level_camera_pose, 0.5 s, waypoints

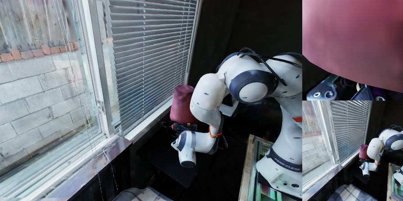R 246 646 784, 12 3 99, 99 -6 -12, 21. Camera 781, 2 52 85, 100 -4 0
R561662446512503599599494488021

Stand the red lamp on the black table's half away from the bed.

R559662448511498599599497489000
